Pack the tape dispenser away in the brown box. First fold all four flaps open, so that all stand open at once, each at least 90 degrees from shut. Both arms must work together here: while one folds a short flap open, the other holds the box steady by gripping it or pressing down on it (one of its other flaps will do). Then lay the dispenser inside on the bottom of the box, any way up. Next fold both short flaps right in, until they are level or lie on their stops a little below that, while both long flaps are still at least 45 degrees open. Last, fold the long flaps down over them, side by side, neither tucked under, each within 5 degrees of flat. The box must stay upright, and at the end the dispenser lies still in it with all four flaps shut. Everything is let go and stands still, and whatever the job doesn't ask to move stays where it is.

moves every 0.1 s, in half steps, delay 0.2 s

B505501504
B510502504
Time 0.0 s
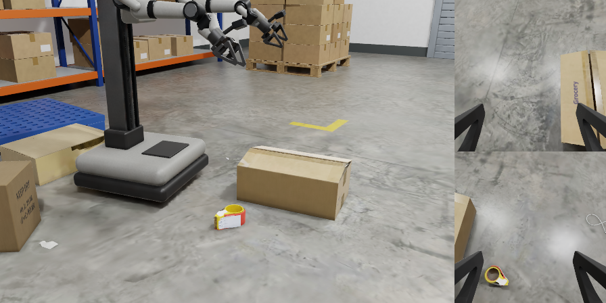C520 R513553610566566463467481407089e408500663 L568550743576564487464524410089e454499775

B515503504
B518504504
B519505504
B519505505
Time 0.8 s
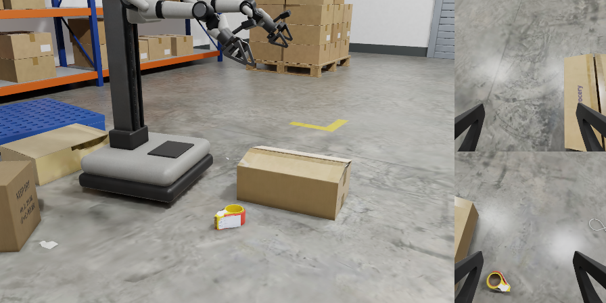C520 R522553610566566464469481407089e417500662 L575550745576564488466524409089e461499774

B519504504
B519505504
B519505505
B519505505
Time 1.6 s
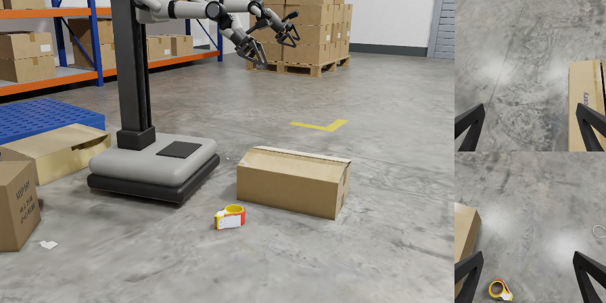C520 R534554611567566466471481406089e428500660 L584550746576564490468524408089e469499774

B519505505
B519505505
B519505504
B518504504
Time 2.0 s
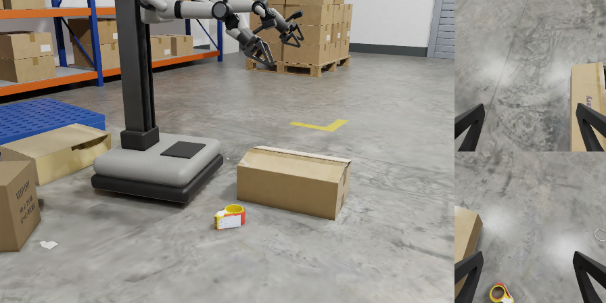C520 R540554611567566466472481406089e433500660 L589550747576564490468524408089e474499773

B518504504
B518504505
B519505505
B519505504
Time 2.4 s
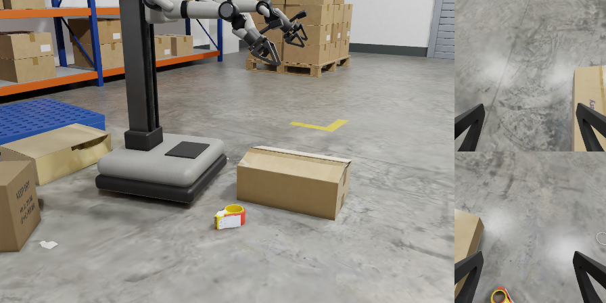C520 R546554612567566467472481406089e439500659 L594550748576564491469524408089e478499773

B519505504
B519505504
B519504504
B519504505
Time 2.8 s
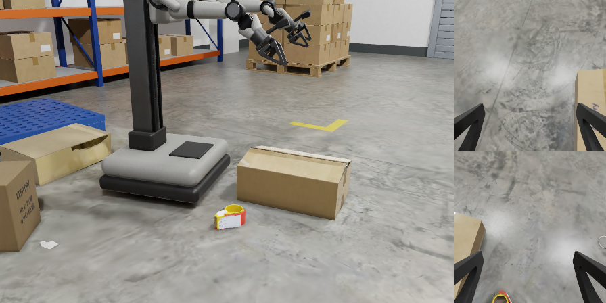C520 R552554612568566468473481406089e444500659 L598550749576564492470524408089e483499773

B519504505
B519504504
B519505504
B518505504
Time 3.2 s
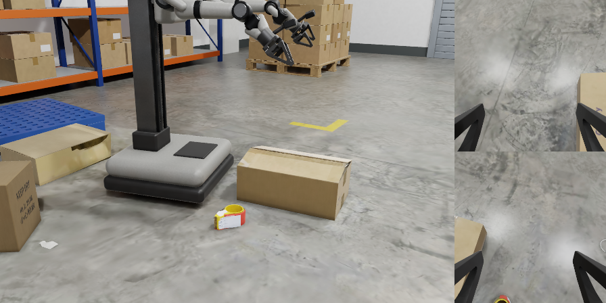C520 R558554613568566468474481405089e450500658 L603550750576564492471524407089e487499773

B518505504
B518505505
B519504505
B519504505
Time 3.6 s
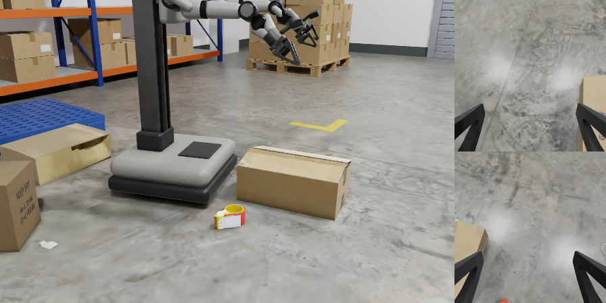C520 R563554613568566469475481405089e455500658 L608550751577564493472524407089e492499773

B519504504
B519504504
B519505504
B519505504
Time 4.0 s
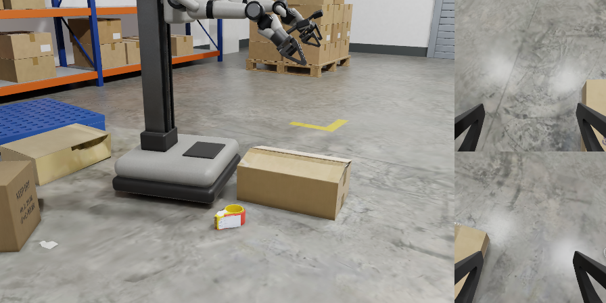C520 R569554614569566469476481405089e460500657 L612550752577564494473524407089e496499773

B514504503
B509503502
hold
hold
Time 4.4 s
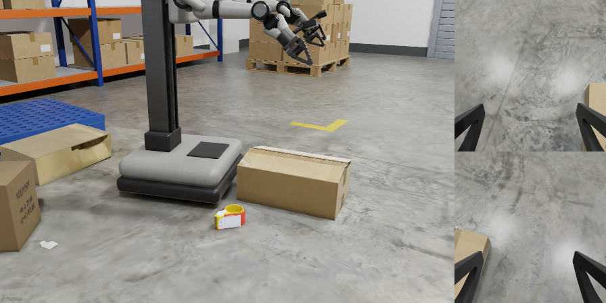C520 R574554615569566470477481405089e465500657 L616550753577564494473524407089e500499773

hold
hold
R500512500e500514500 L500512500e500514500
R500528500e500528500 L500528500e500528500
R500538500e500538500 L500540500e500538500
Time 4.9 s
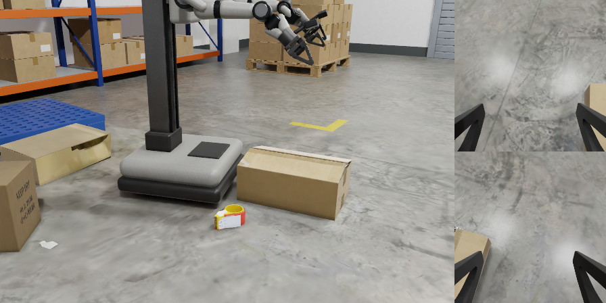C520 R575554615569566470477481405089e465501657 L616550753577564494474524407089e500501773

R500542500e500542500 L500542500e500542500
R500542500e500544500 L500542500e500544500
R500542500e500544500 L500544500e500544500
R502542499e500544500 L500544500e500544500
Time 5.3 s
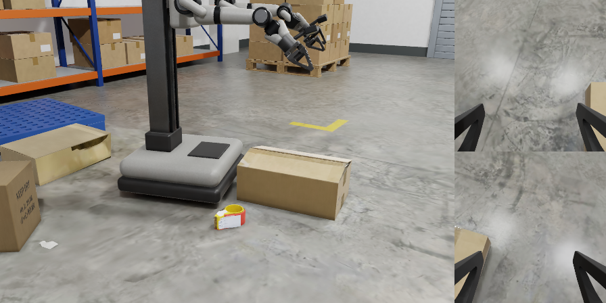C520 R575560615569566470477481405089e465506657 L616557753577564494474524406089e500506773

R500544500e500544500 L500544500e500544500
R500542500e500544500 L500544500e500544500
R500542500e500544500 L500544500e500544500
R500542500e500544500 L500544500e500544500
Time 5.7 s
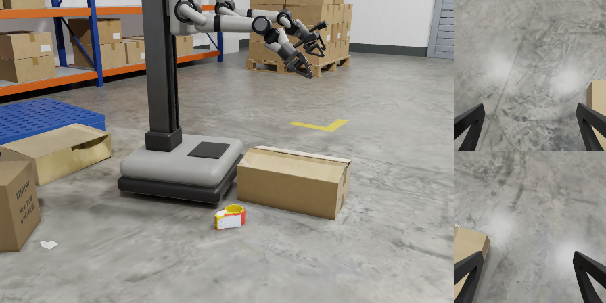C520 R575567615569566470477481405089e465514657 L616564753577564494474524406089e500513773

R501544502e500544500 L501544502e500544500
R501544502e500542500 L501544502e500542500
R500544500e500542500 L500544500e500542500
R502542499e500544500 L499542498e500544500
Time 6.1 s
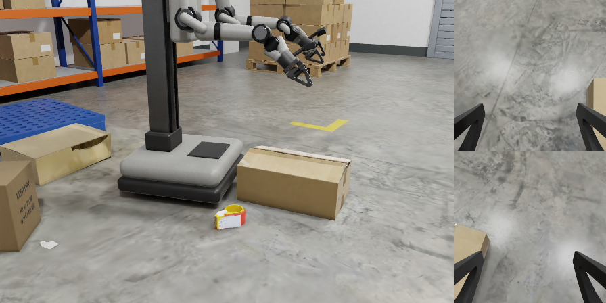C520 R575574615569566470477481405089e465521657 L616571753577564494474524406089e500520773

R500544500e500544500 L500544500e500544500
R500544500e500544500 L500544500e500544500
R500542500e500544500 L500544500e500544500
R500542500e500544500 L500544500e500544500
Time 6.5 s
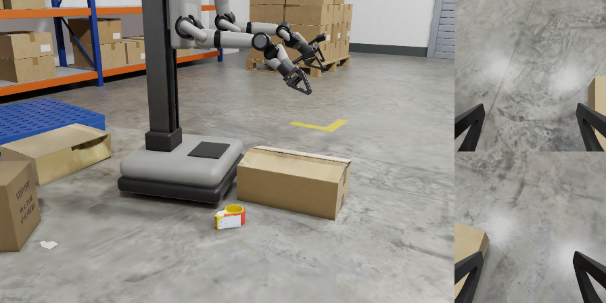C520 R575581615569566470477481405089e465528657 L616578753577564494474524406089e500527773

R500542500e500544500 L500544500e500544500
R500544500e500544500 L500544500e500544500
R500544500e500544500 L500544500e500544500
R500544500e500542500 L499544498e500542500
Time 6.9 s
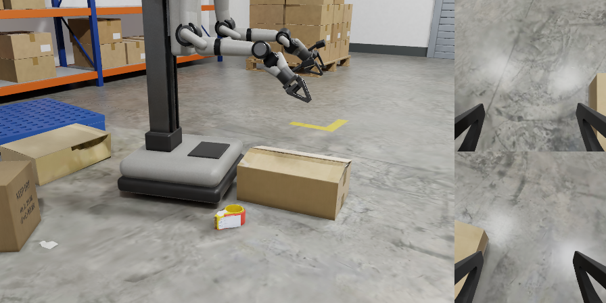C520 R575588615569566470477481405089e465535657 L616585753577564494474524406089e500534773

R500542500e500542500 L499542498e500542500
R502542501e500544500 L500542500e500544500
R502542499e500544500 L501544502e500544500
R500542500e500544500 L501544502e500544500
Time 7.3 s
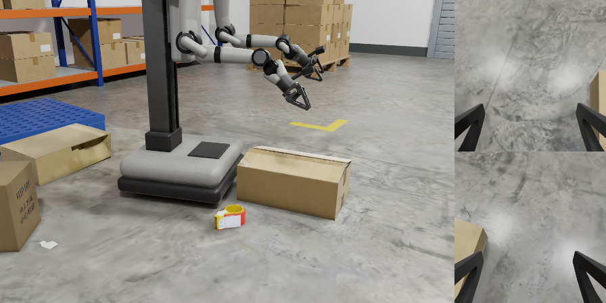C520 R575595615569566470477481405089e465541657 L616592753577564494474524406089e500541773

R500542500e500544500 L500544500e500544500
R500544500e500544500 L500544500e500544500
R500544500e500544500 L500544500e500544500
R500542500e500542500 L500544500e500542500
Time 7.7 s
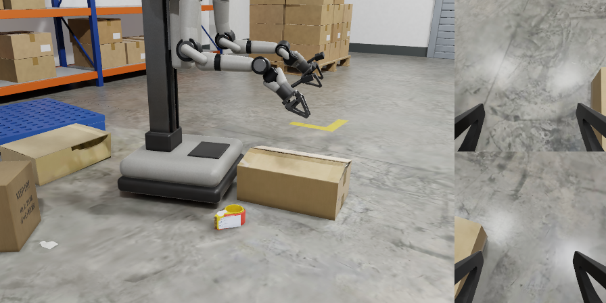C520 R575602615569566470477481405089e465548657 L616599753577564494474524406089e500548773

R500542500e500542500 L499542498e500542500
R502542499e500544500 L500544500e500544500
R502542501e500544500 L500544500e500544500
R501544502e500544500 L500544500e500544500
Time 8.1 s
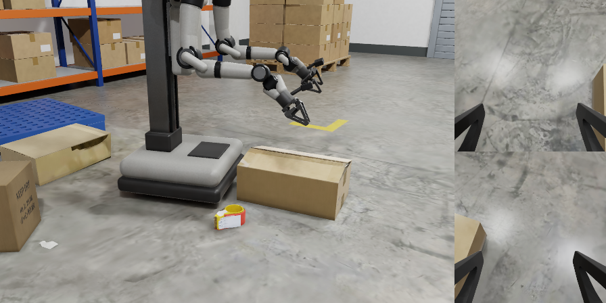C520 R575609615569566470477481405089e465555657 L616606753577564494474524406089e500555773

R500544500e500544500 L500542500e500544500
R500542500e500544500 L500542500e500544500
R500542500e500544500 L500544500e500544500
R500542500e500542500 L500544500e500542500
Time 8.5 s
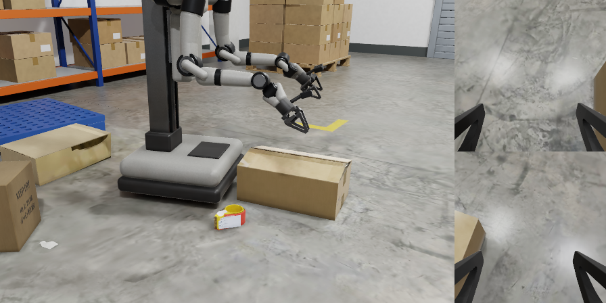C520 R575616615569566470477481405089e465563657 L616613753577564494474524406089e500562773

R500544500e500544500 L500544500e500544500
R502542499e500544500 L501542502e500544500
R500544500e500544500 L500544500e500544500
R500544500e500544500 L500544500e500542500
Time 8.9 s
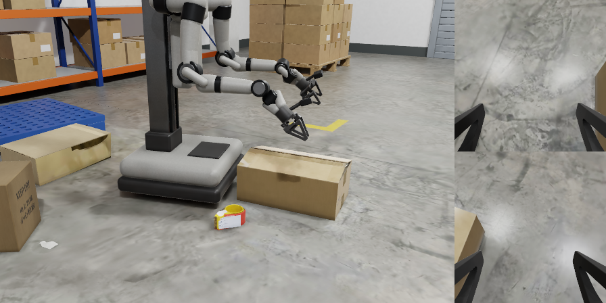C520 R575623615569566470477481405089e465569657 L616620753577564494474524406089e500569773

R501542502e500544500 L500544500e500544500
R502542501e500544500 L500542500e500544500
R500544500e500544500 L500542500e500544500
R500542500e500542500 L500544500e500542500
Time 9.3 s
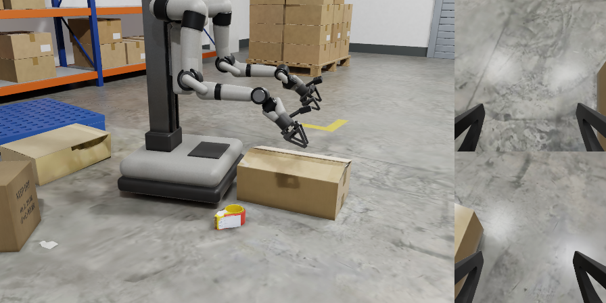C520 R575630615569566470477481405089e465577657 L616627753577564494474524406089e500576773

R500542500e500542500 L500544500e500542500
R502542499e500544500 L500542500e500544500
R500542500e500544500 L500544500e500544500
R500544500e500544500 L500544500e500544500
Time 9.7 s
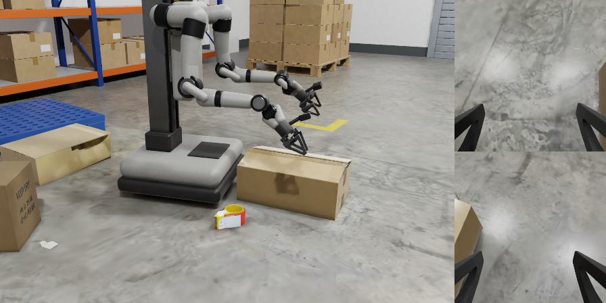C520 R575637615569566470477481405089e465583657 L616634753577564494474524406089e500583773

R500544500e500544500 L500542500e500544500
R502542499e500544500 L500544500e500544500
R502542499e500544500 L500544500e500544500
R500542500e500542500 L500544500e500542500
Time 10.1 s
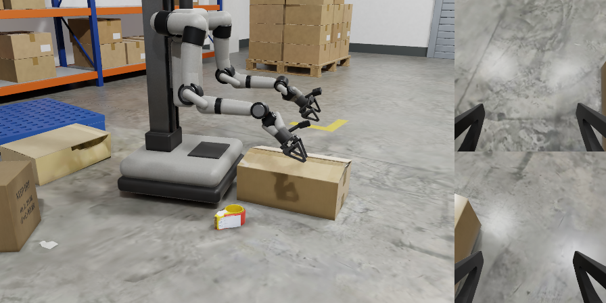C520 R575644615569566470477481405089e465590657 L616641753577564494474524406089e500590773

R500532500e500530500 L500530500e500530500
R500518500e500520500 L500518500e500520500
R500510500e500512500 L500510500e500512500
R502506501e500512500 L500510500e501510502
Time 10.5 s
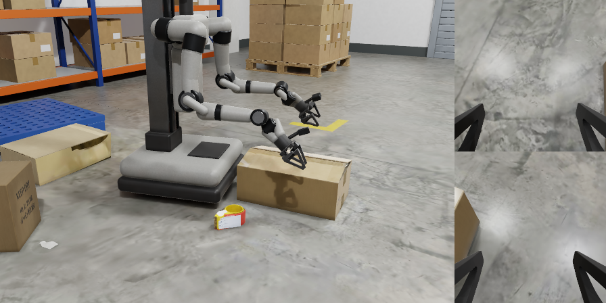C520 R574650615568567470477481405089e466596657 L616646753577564494474524406089e500595773

R502506501e499512498 L499510498e501512502
R502508499e499512498 L501510502e500512500
R502506499e500510500 L500508500e500510500
R502504499e500510500 L499506498e500510500
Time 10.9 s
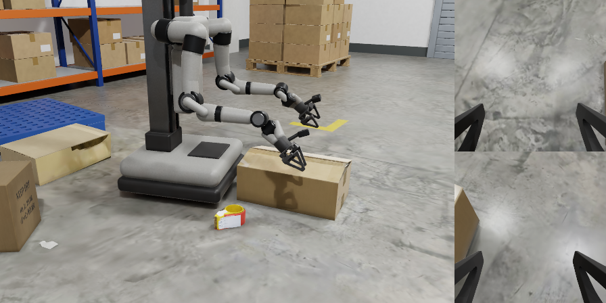C520 R574651615568567470477481405089e466597657 L616647753576564494474523406089e500596773

R502506501e499512498 L499508498e501512502
R502506501e499514498 L501508498e501512502
R502506499e499512498 L501510502e500512500
R502504499e499510498 L500508500e500510500
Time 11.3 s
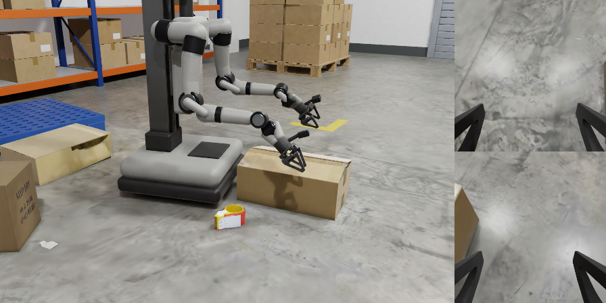C520 R574652615568566470477481405089e466597657 L616648753576564494474523406089e500597773

R500506500e500510500 L499508498e500510500
R500506500e499510498 L502506499e501510502
R502506499e499512498 L500508500e501512502
R502506499e500510500 L500508500e501510502
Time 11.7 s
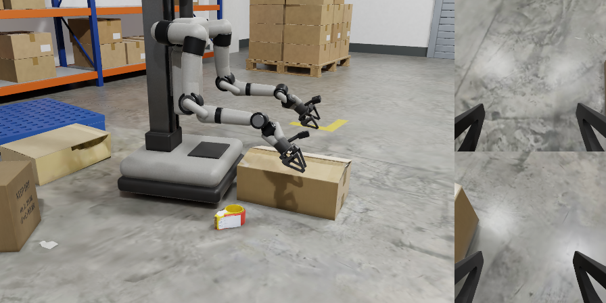C520 R574653615568566470477481405089e466598657 L616649753576564494473523406089e500598773

Re500506500 L500504500e500506500
Re499504498 Le500504500
Re499504498 Le500504500
Re500504500 Le501504502
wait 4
R513480494510496497500 L499500490505506496500
R524458489517494493500 L499500482512512492500
R537402470512484492500 L499496461524528483500
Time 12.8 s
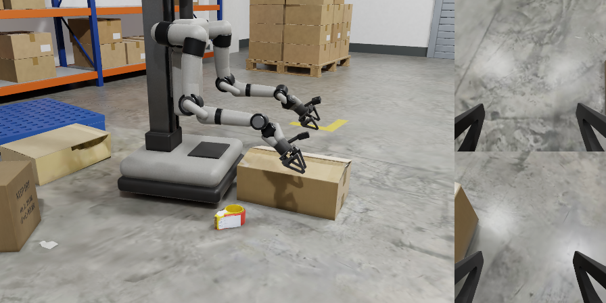C520 R575654616569567473478484404089e466598655 L616650753577564494473524407089e500599774

R544368464507472494500 L496492449533538476500
R538352460489466497500 L491492446534542475500
R528354461471466502500 L487490450534542475500e497494526
R517398478471474506500 L485486450534544475500e498492528
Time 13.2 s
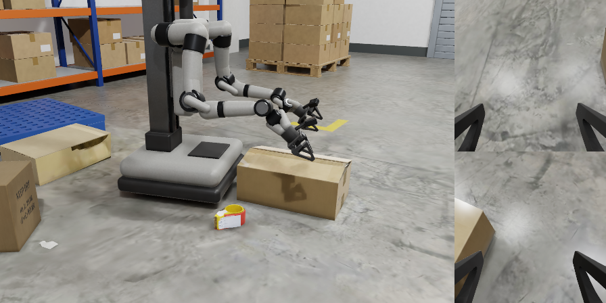C520 R583631610575565488494489401089e468592646 L616647742583553486457546422089e500598778

R509436489475482507500 L481482443533546478500
R499478496487492504500 L476482440531548478500
R495500497 L481468443531550476500
R496506501 L478466446531550476500
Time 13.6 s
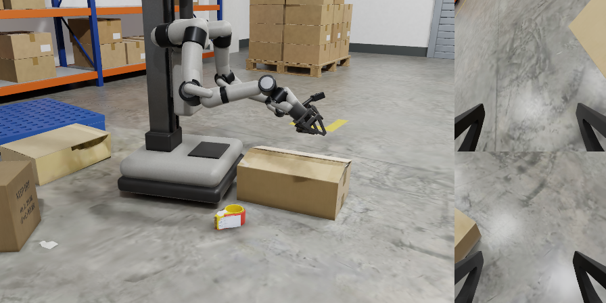C520 R586614607575565488508473404089e468583636 L611645731584545470446569452089e500594784

R498504499 L473468443529550477500
L469470442529550477500
L467470445529550477500
L464468448529550477500
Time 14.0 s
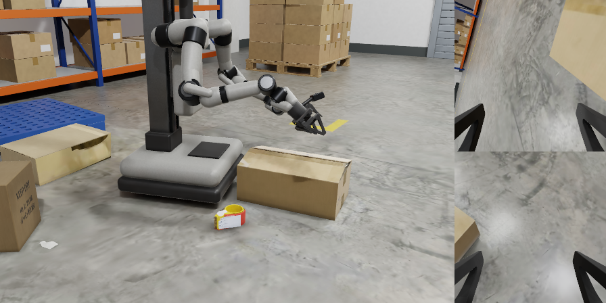C520 R585615607575565488508473404089e468583636 L606639720576541450447584488089e504588791

L462470449529552477500
L458470450527552478500
L459470452527550478500
L453474453527550480500
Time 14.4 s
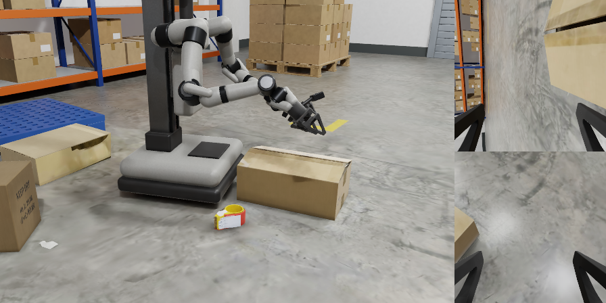C520 R585615607575565487508473404089e468583636 L598633708561541433464590523089e509581795

L451472452527552480500
L448474459527552480500
L448476463529552479500
L442482467528550481500
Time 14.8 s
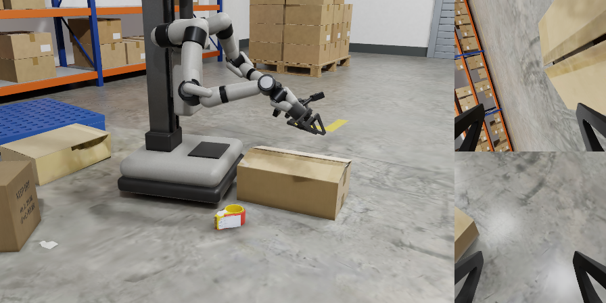C520 R585615607575565487508473404089e468583636 L588629699541549423490587549089e515573796

L444484471527548484500
L459488481519534488500
L475490486512522492500
L485496492505512496500
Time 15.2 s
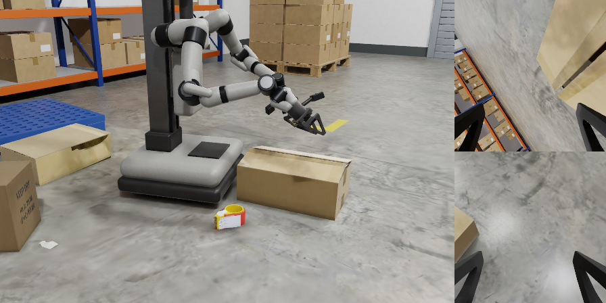C520 R585615607575565487508473404089e468583636 L577626693522559422517576563089e519567796

L491502496
L495502497
L495502497
L495502497
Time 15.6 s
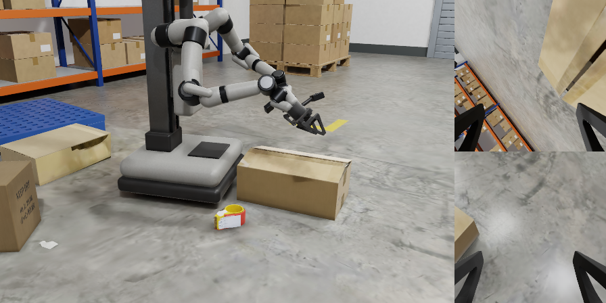C520 R585615607575565487508473404089e468583636 L576625692520561423520574564089e520565796

L495502497
L496502499
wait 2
R500516500e502514499 L499514498e500516500
R500530500e502528499 L499528498e500530500
R501540504e501540498 L499538498e501540502
R503546503e503548497 L503546503e501544504
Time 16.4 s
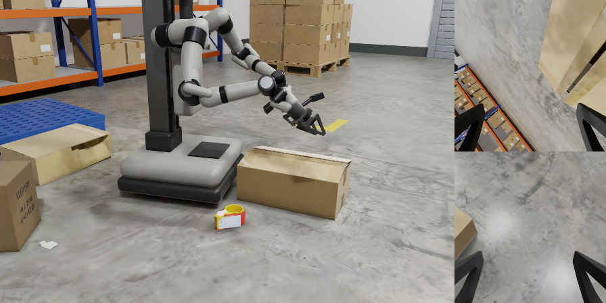C520 R585616606574566486508472404089e468584636 L575626691518561423522574564089e520567795

R503546503e502548499 L503546503e501546504
R502538501e503546497 L502544506e501544504
R503540503e503550495 L503546503e501546504
R502542501e503548497 L505546503e501546504
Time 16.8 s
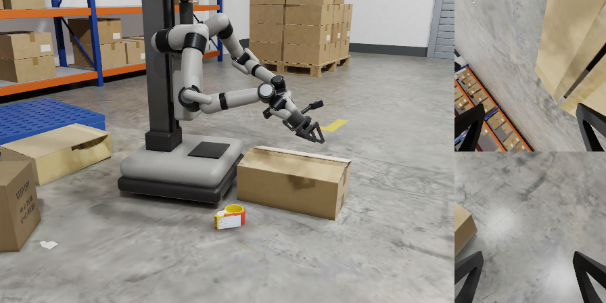C520 R585624607574566487508472404089e468590636 L575634691518561423522574564089e520574795

R502542499e503544497 L502544501e501544502
R504538499e503544497 L503544503e501544504
R504540501e503548497 L505546503e501546504
R504542501e503548497 L505546503e501546502
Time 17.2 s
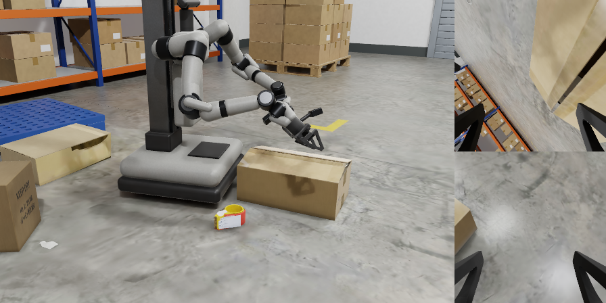C520 R585631607574566487508472404089e468597636 L575641691518561423522574564089e520580795

R502526501e503534495 L503530503e501532504
R504518501e503526495 L505522503e501524504
R504508501e503516495 L506514505e501514504
R504504501e503514495 L506508505e502510506
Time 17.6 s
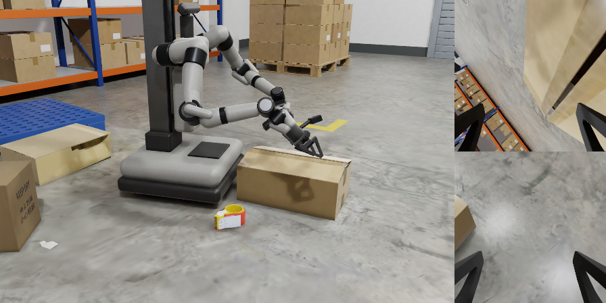C520 R585636607574566487508472404089e468603636 L574646691518561423522574564089e520586795

R504504501e503516495 L506510505e504510505
R504506501e503514497 L507510504e501512504
R502506499e501510498 L502510501e501510502
R502504499e501508498 L503508503e501508502
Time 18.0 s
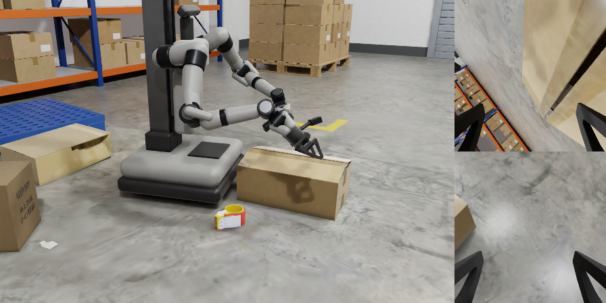C520 R585638607574566487508472404089e468604636 L575647691518561423522574564089e520587795

R502504501e501510498 L505510503e501510502
R502504501e503510497 L503512503e501510504
R502506501e503512497 L503510503e501512504
R502508501e503514497 L506510505e501512504
R502508501e503514495 L506510505e502512506
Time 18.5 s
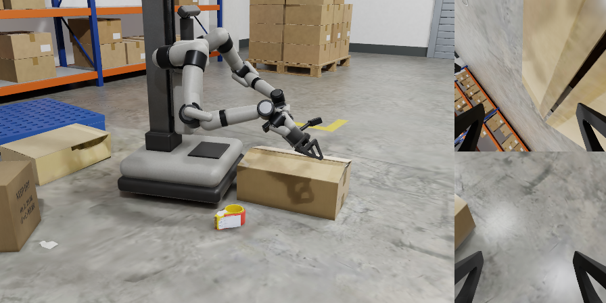C520 R585638607574566487508472404089e468605636 L574648691518561423522574564089e520588795

R502508499e502516493 L506512505e504512505
R502508499e503514497 L507510504e503510503
Re504506499 L503508503e501506502
Re504502499 L503504503e501502502
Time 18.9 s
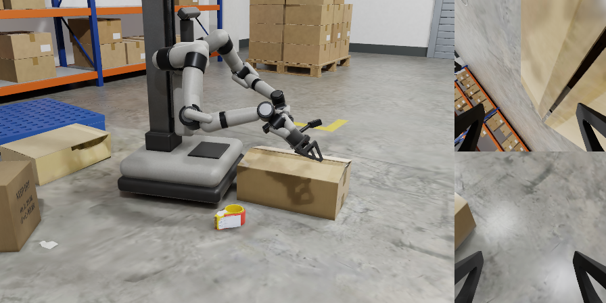C520 R585640607574566487508472404089e468607636 L575649691518561423522574563089e520590795

R504496499e504502499 L503504503e501502502
Re504502499 L503504503e501502502
L503504503
L503502503
L503502503
hold
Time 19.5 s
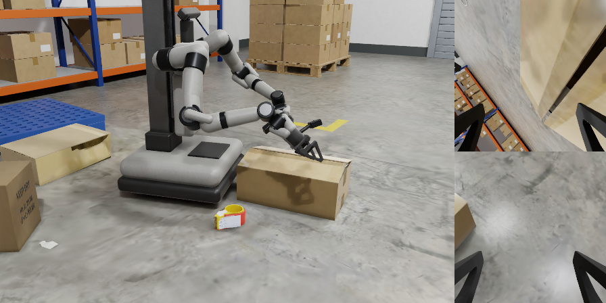C520 R585640607574566487508472404089e468607636 L575650691518561423522574564089e520590795

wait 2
L499514498
L496524495502498501500
L493550492
L485570486
L477566478
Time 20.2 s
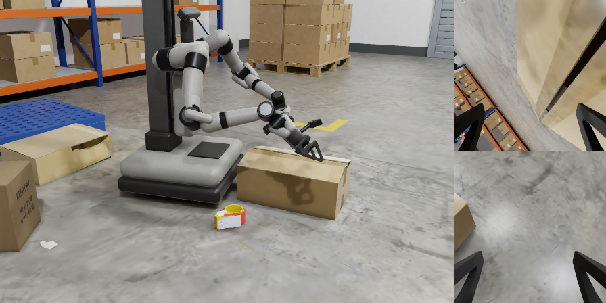C520 R585639607574566487508472404089e468607636 L576652691520562424521573565089e520592794

L474546468
L476524455
L475520449
L476496461
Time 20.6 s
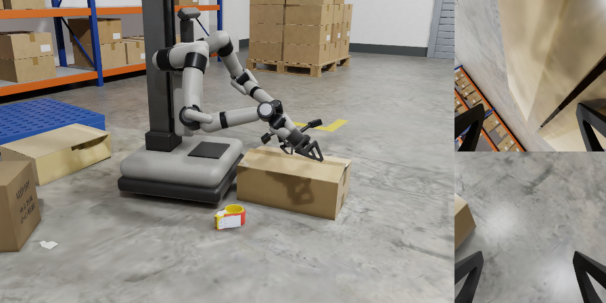C520 R585639607574566487508472404089e468607636 L573662686519562424521573565089e519597789

L483474476
L490448480497502503500
L486436475495502504500
L483426463494502508500
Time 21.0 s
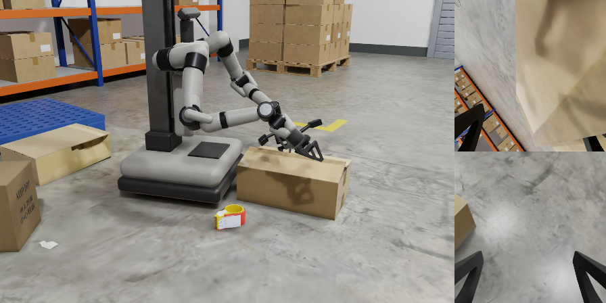C520 R585639607574566487508472404089e468607636 L569658680518562424519574565089e520598787

L479424456493504512500
L472430446490504517500
L464432435487504520500
L452446422484506525500
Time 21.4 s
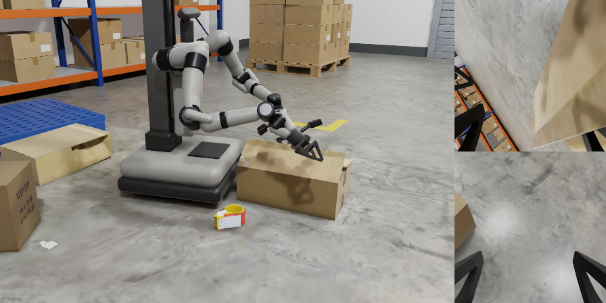C520 R585639607574566487508472404089e468607636 L566645673513561422512578562089e521596786

L447458418485508527500
L446480416486508525500
L452500420489506520500
L455512432492504515500
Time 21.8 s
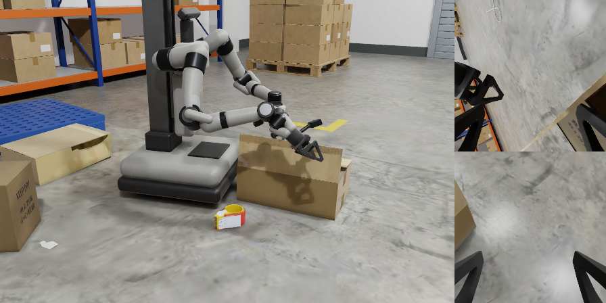C520 R585639607574566487508472404089e468607636 L557636657500554416500584554089e523599779

L458520443495504512500
L472484462498502507500
L482446474
L491438484501504498500
